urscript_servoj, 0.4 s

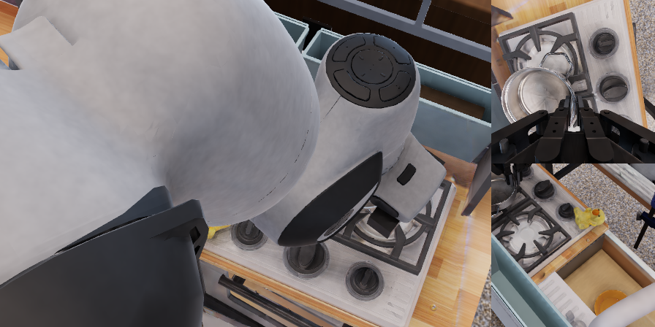R joints -10 -10 -13 -169 -3 165 40, 332 -128 84, 11 -2 -99, -96 26 -11, 7. Camera -10 -157 859, 39 18 -90, 41 -91 0
servoj([-0.1808, -0.1811, -0.2226, -2.9512, -0.0506, 2.8879, 0.6970])
rq_move(233)

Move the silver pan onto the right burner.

servoj([-0.1836, -0.0945, -0.2981, -2.8881, 0.0031, 2.9026, 0.5613])
rq_move(255)
